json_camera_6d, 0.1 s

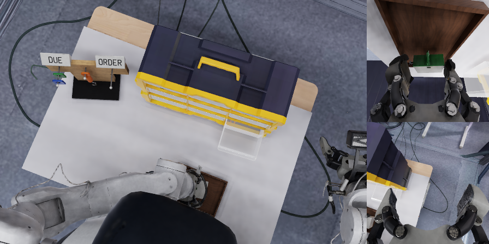R 399 42 1061, 7 -73 68, 100 8 -1, 120. L 40 204 1312, 32 23 92, 25 -96 15, 64. Camera 1376, 0 -15 -99
{"right": {"position": [0.399, 0.042, 1.061], "rotation": [0.047, -0.678, -0.734, 0.997, 0.081, -0.011], "gripper": 0.120}, "left": {"position": [0.040, 0.204, 1.312], "rotation": [-0.915, -0.179, 0.363, 0.248, -0.957, 0.151], "gripper": 0.064}}

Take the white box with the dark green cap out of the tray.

{"right": {"position": [0.399, 0.042, 1.061], "rotation": [0.047, -0.678, -0.734, 0.997, 0.081, -0.011], "gripper": 0.120}, "left": {"position": [0.025, 0.192, 1.294], "rotation": [-0.903, -0.252, 0.348, 0.299, -0.950, 0.086], "gripper": 0.023}}
